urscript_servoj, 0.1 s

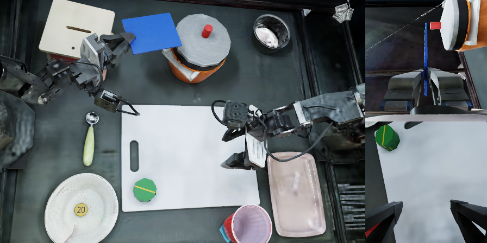R joints 9 -5 37 5 29 25, -77 -84 93, -13 46 -88, 92 -27 -27, 67. L joints 9 -15 72 -30 -60 108, 154 151 201, 56 -83 -3, 0 3 -100, 4. Camera -249 213 854, 30 -24 -92, -7 -97 23
servoj([0.1611, -0.0829, 0.6380, 0.0955, 0.5030, 0.4363]) # right
rq_move(0) # right
servoj([0.1550, -0.2581, 1.2589, -0.5315, -1.0465, 1.8860]) # left
rq_move(241) # left

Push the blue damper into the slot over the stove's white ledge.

servoj([-0.1547, -0.0554, 1.1619, -0.9787, -1.2688, 1.9736]) # left
rq_move(255) # left
